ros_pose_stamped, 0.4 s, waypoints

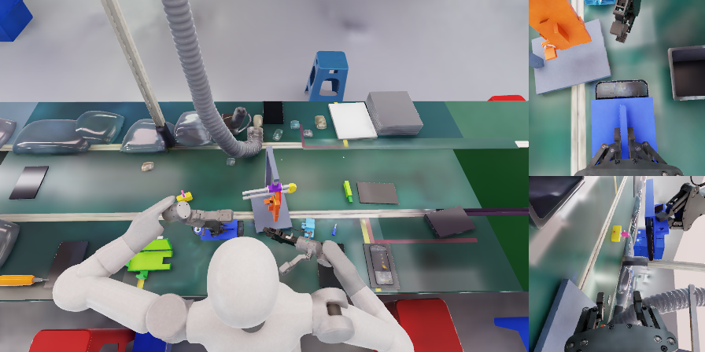R 349 -68 126, 45 86 -24, 8 23 97, 38. L 353 111 175, 10 -56 -82, -99 3 -14, 8. Camera -97 -16 1244, 55 -3 -84, -4 -100 2
right_pose: {position: {x: 0.3490, y: -0.0683, z: 0.1256}, orientation: {x: 0.171, y: 0.769, z: 0.595, w: 0.158}}
right_gripper: {position: 0.0376}
left_pose: {position: {x: 0.3533, y: 0.1112, z: 0.1752}, orientation: {x: 0.650, y: -0.699, z: 0.251, w: 0.162}}
left_gripper: {position: 0.0080}

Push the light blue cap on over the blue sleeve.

right_pose: {position: {x: 0.3698, y: -0.1583, z: 0.0914}, orientation: {x: 0.316, y: 0.829, z: 0.451, w: 0.101}}
right_gripper: {position: 0.0423}
left_pose: {position: {x: 0.3532, y: 0.1112, z: 0.1751}, orientation: {x: 0.649, y: -0.699, z: 0.251, w: 0.162}}
left_gripper: {position: 0.0000}
